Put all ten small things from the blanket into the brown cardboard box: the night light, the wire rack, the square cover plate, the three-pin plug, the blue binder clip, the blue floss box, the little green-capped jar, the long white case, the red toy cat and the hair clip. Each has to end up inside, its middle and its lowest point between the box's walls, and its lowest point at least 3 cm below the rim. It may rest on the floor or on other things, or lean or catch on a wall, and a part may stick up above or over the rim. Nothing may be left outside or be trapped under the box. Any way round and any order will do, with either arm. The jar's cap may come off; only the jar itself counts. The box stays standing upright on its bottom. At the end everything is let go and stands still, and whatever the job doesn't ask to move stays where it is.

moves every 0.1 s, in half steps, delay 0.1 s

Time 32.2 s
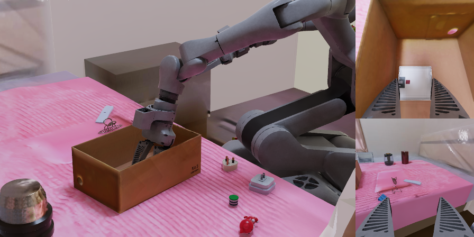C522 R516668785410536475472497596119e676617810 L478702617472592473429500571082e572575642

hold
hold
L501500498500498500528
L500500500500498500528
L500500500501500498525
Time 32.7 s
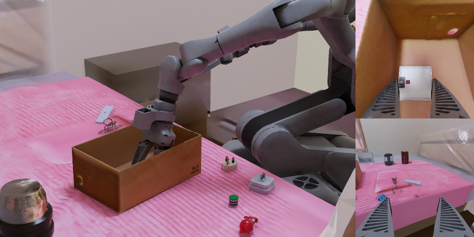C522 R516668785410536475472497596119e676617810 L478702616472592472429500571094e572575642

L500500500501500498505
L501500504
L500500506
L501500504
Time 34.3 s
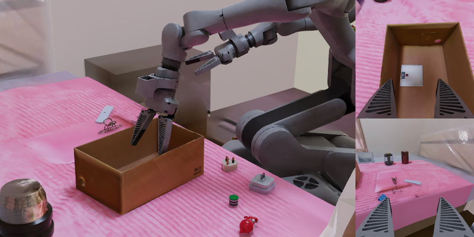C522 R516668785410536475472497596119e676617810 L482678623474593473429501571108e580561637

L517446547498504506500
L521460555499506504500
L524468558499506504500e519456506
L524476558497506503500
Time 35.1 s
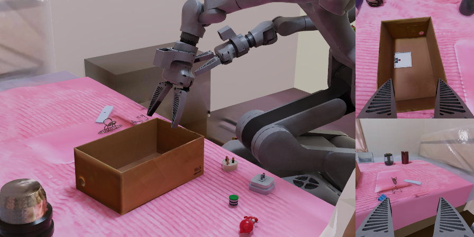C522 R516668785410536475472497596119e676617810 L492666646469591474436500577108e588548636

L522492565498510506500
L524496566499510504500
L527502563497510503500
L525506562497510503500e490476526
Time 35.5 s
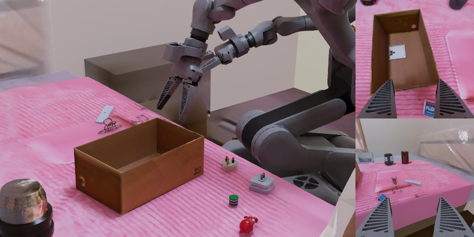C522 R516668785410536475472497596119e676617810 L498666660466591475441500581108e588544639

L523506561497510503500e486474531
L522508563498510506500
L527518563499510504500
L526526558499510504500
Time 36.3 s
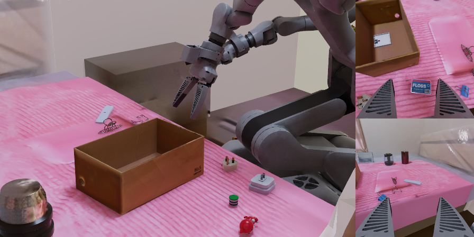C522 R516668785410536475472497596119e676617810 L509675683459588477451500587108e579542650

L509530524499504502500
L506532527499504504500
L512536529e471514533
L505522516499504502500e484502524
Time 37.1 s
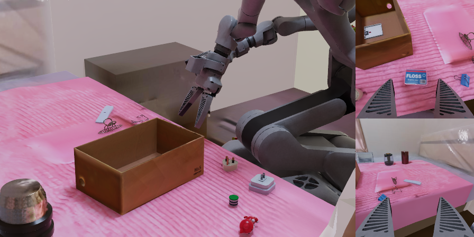C522 R516668785410536475472497596119e676617810 L513686691458588478454501589108e570547658

L496514505
L494512505
L495510503
L495510503501502502500
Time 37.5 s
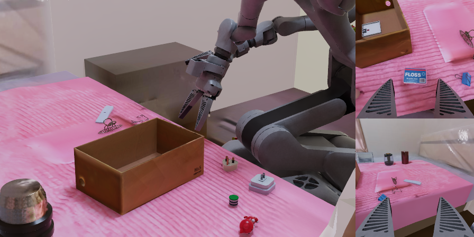C522 R516668785410536475472497596119e676617810 L513689692458588478455501589108e568550660

L497510503
L497508503e495500511
L497504503e497496510
L496498499
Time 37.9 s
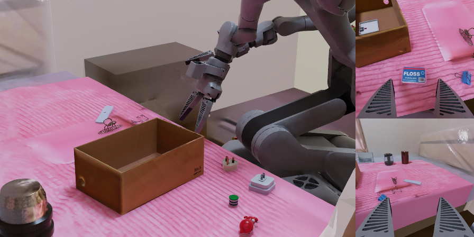C522 R516668785410536475472497596119e676617810 L513691693457588479455500590108e568551660

L495498496
L497498497
L497498497
hold
hold
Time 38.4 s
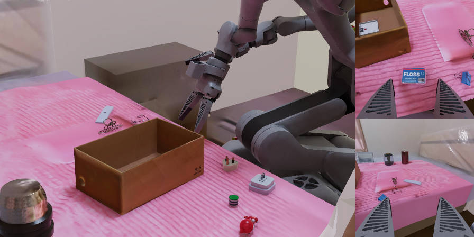C522 R516668785410536475472497596119e676617810 L513690692457588479456500590108e567551661

hold
L492522493500502500500
L485540487
L486544490
L489538495501504498500
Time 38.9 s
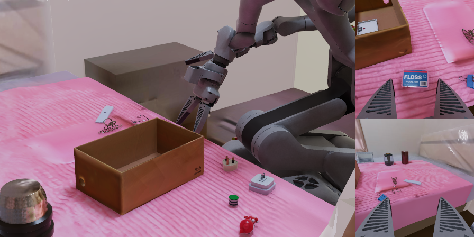C522 R516668785410536475472497596119e676617810 L510695690457588478455500589108e566553661

L492530498
L492524498500504500500
L494520500
L497516503
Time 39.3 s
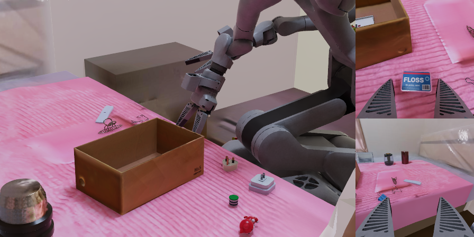C522 R516668785410536475472497596119e676617810 L508700688457588479456500590108e565557661

L497514503
L497514503
L497514503
L497514503
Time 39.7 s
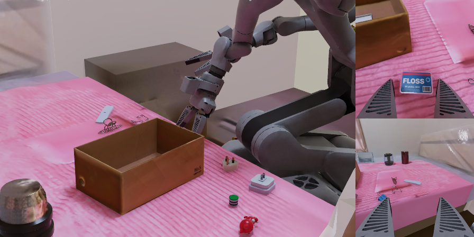C522 R516668785410536475472497596119e676617810 L508702688457588479456500590108e564559661

L497512503
L499508504
L501504504
L501502504
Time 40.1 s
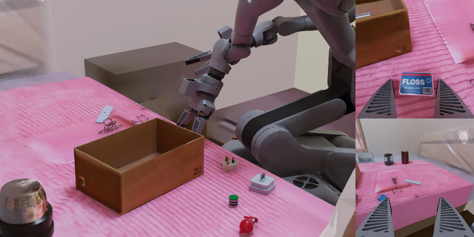C522 R516668785410536475472497596119e676617810 L507704688457588479456500590108e564560662

L501502504
hold
hold
hold
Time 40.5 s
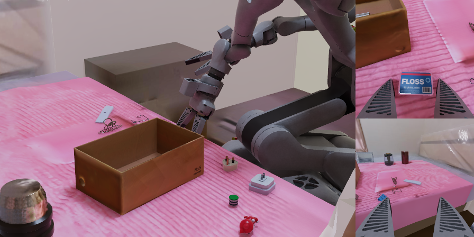C522 R516668785410536475472497596119e676617810 L507704688457588480457500590108e563560662

hold
L500500500500500500460
L500500500500500500460
L500500500500500500460
L500500500500500500460
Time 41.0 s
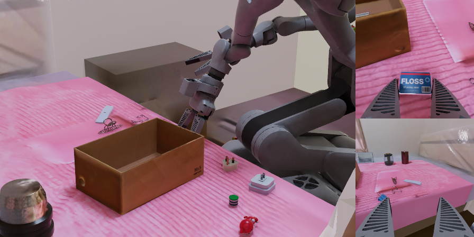C522 R516668785410536475472497596119e676617810 L507704688457588480457500590086e563560662

L500500500500500500460
L500500500500500500460
L500478500
L500458500
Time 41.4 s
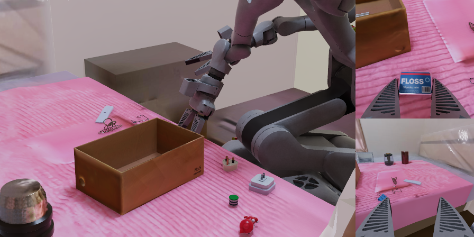C522 R516668785410536475472497596119e676617810 L507704688457588480457500590086e564559661

L496420499
L497398497
L495430496
L497472495e512488487
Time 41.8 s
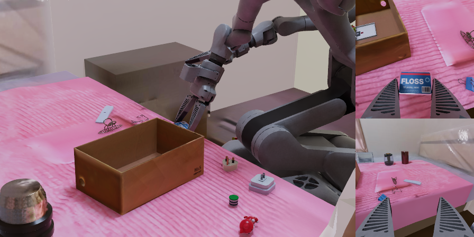C522 R516668785410536475472497596119e676617810 L507690689457588480458500591085e569550659

L501494496e503502490
hold
hold
hold
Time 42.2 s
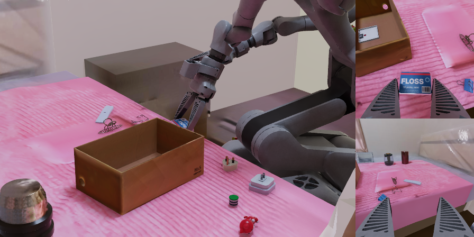C522 R516668785410536475472497596119e676617810 L507688688457588480457500590085e571547657

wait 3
L498458499500506500490
L499416498501510498490
L490394486501514498490
L484392476501520498490
L475416465501520498490
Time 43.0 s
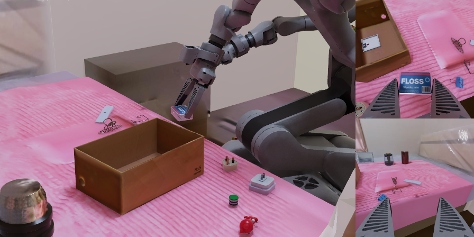C522 R516668785410536475472497596119e676617810 L507673687457589484466501594085e580538652

L470440455501516498490e557476465
L464464447502516499490e540494466
L461480442502516499490
L462486440501516498490
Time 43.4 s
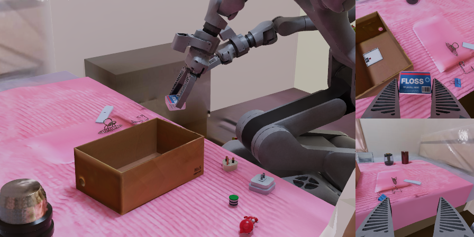C522 R516668785410536475472497596119e676617810 L501663678457590491479500598085e591533646

L462490440501518498490
L462494438501518496490
L464496439499518496490
L466502439499516496490e490524486
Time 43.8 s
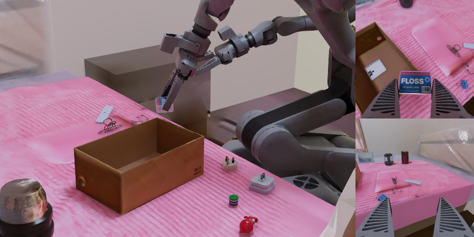C522 R516668785410536475472497596119e676617810 L492661667457590497492500600085e592534643

L468506440499516496490e485528487
L470514441502516494490
L469516443501514496490
L470526447499514496490
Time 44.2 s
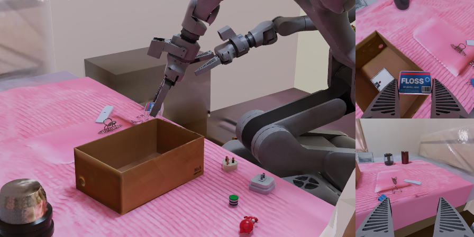C522 R516668785410536475472497596119e676617810 L485661654459591502505500600085e589539642

L471534451499514496490
L480550464501510496490
L484562476501508496490
L493570489e478548489
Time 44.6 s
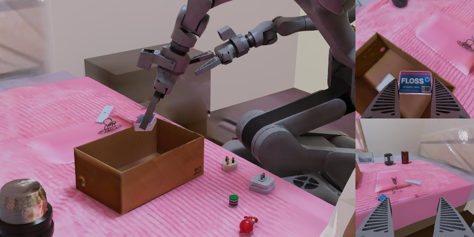C522 R516668785410536475472497596119e676617810 L479668645461592505514500599085e582545644

L499576498e486550483
L507582498
L504576499
L500566500
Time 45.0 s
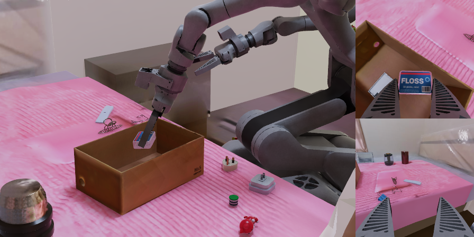C522 R516668785410536475472497596119e676617810 L478682644462592506515500599085e578554642

L500558500
L502550499
L502530499
L502524499
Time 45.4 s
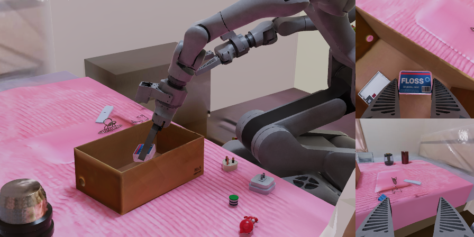C522 R516668785410536475472497596119e676617810 L478692644462592506515500599085e576560642

L501524498
L501524498
L501520498
L500518500e502516492
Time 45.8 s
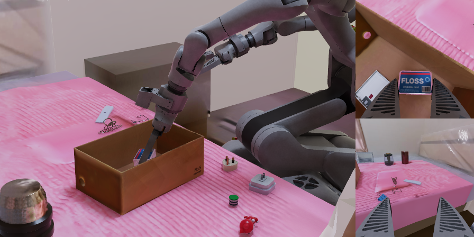C522 R516668785410536475472497596119e676617810 L478696644462592506515500599085e575562642

L500516500e502514492
L507518496
L505516497
L501514498
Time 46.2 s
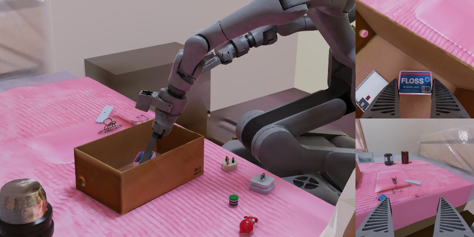C522 R516668785410536475472497596119e676617810 L478699645462592506515500599085e575565642

L501510498
L500504500
hold
hold
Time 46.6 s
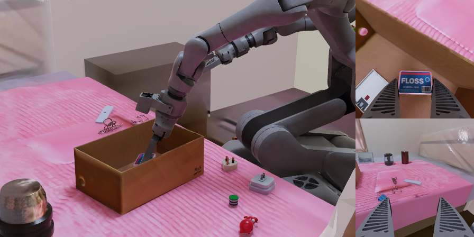C522 R516668785410536475472497596119e676617810 L478700644462592506515500599085e574566642

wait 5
L500500500500500500516
L500500500500500500516
L500500500500500500515
hold
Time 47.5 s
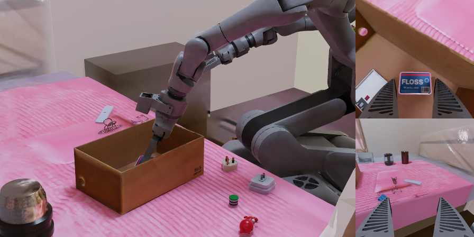C522 R516668785410536475472497596119e676617810 L478700644462592506515500599098e574565642

hold
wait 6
L502458501
L502416499
L504390495
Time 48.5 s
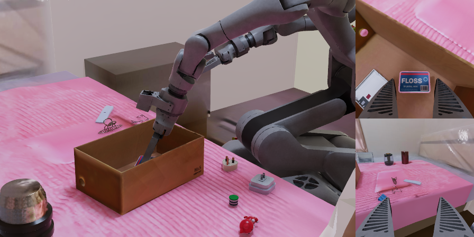C522 R516668785410536475472497596119e676617810 L479696644462592506516500599100e576563641

L509386497e547446477
L519392493e555452471
L534408483
L543428482499502498500
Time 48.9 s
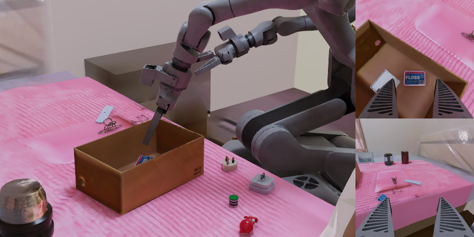C522 R516668785410536475472497596119e676617810 L483676643462592506515500599100e584553637

L549444484499506496500
L558464480498508493500
L563472479499508491500
L565480480499510491500
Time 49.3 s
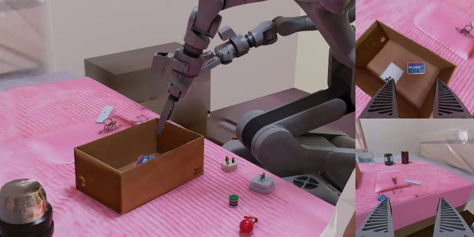C522 R516668785410536475472497596119e676617810 L494667640467594506520500598100e593547634

L565486480499510491500e539494483
L567490481497510489500
L567494481497510489500
L567496481497510489500
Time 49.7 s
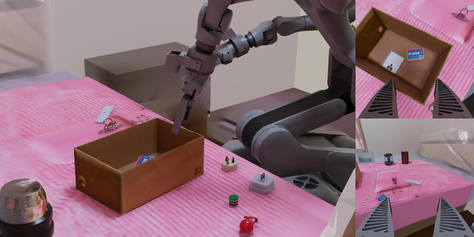C522 R516668785410536475472497596119e676617810 L507666636474596507528501596100e600545631

L567498481497512489500
L564500482495512488500
L564504482496512486500
L564506482496512486500
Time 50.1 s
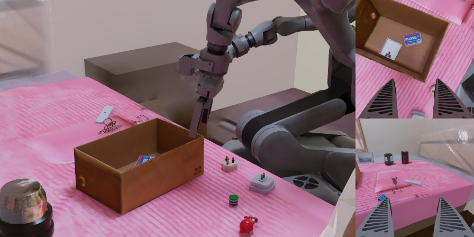C522 R516668785410536475472497596119e676617810 L521667631484599506536501593100e605544629

L564508482495512488500
L562512483495512490500
L560514483495512490500e513482506
L560516483495512490500e508480509
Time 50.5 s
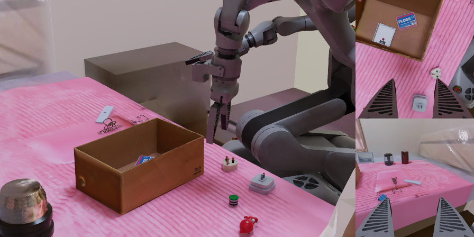C522 R516668785410536475472497596119e676617810 L536671627494600503544500590100e609543628

L545510482494512492500
L548518486494512492500
L553524485494512492500
L552526489494510492500
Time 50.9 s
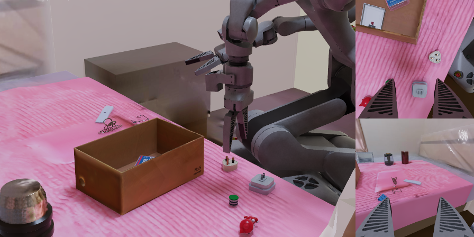C522 R516668785410536475472497596119e676617810 L548676623502600498552500585100e610541629

L550528488494510492500
L528516490497506495500
L521516494499504498500e517518486
L528522492497504497500e520524483
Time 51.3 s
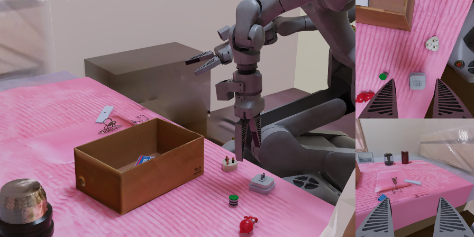C522 R516668785410536475472497596119e676617810 L556681620507600495557501582100e612543628

L535526496499504496500
L520514496
L508512500
L507514498
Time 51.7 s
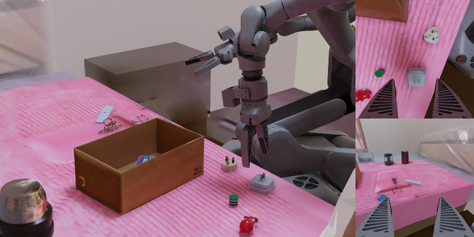C522 R516668785410536475472497596119e676617810 L562686619509599494559500581100e614546625

L507516496498500499500
L507514498
L506512500e507518492
L507510498e509518490
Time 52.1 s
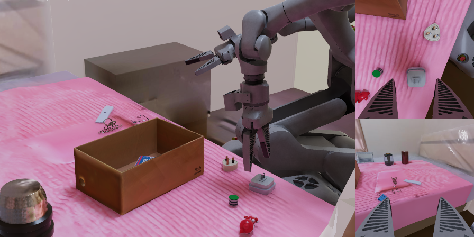C522 R516668785410536475472497596119e676617810 L563689618508599493560501580100e615548624

L511510499501500498500
L508508500
L508510500
L504506499
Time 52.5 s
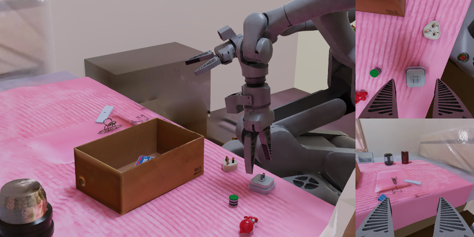C522 R516668785410536475472497596119e676617810 L564690618509599493560500580100e616550623

hold
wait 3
L504522495500498500493
L507540492500496500493
L509542492
